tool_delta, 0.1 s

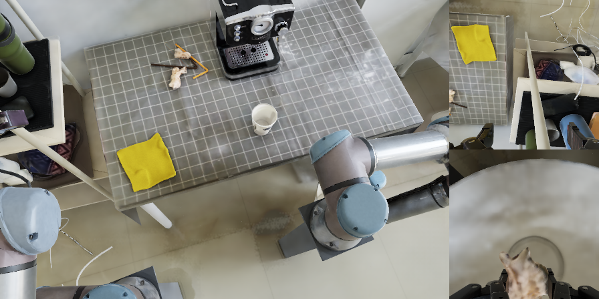R 521 1526 336, -13 99 -5, 16 7 99, 46. L -431 585 265, -17 88 45, -94 -1 -33, 88. Camera 1743, 0 93 36, 100 0 0

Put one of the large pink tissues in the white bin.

R487506613500500500460 L500500500500500500501
